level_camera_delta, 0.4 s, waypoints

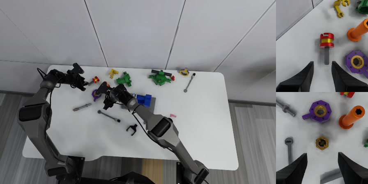R -167 888 325, -33 92 20, 50 -1 87, 57. L -337 892 440, 37 87 32, 66 0 -75, 35. Camera 958, -1 92 38, 100 1 0

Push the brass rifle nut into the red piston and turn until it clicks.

R500497498500500501499 L505499497499502499501
